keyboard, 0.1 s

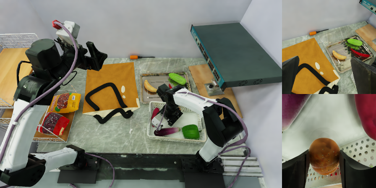R 161 837 401, 1 100 -3, -72 2 69, 46. L -185 423 465, 43 13 89, 90 -12 -42, 88. Camera 888, -2 84 55, 100 2 0

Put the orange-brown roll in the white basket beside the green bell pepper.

R> d1 f1 s1 x12
